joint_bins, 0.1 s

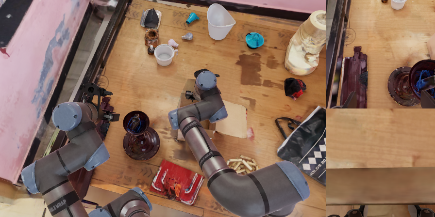R joints -58 -112 -94 -52 84 27, 647 -33 145, 23 2 -97, 8 -100 0, 60. L joints -45 -54 -111 -86 71 42, 373 312 410, 45 -1 -89, -1 -100 0, 87. Camera -4 -2 1363, 42 10 -90, 22 -97 0

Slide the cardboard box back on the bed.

127 125 132 127 128 127 176 128 128 128 128 128 128 254
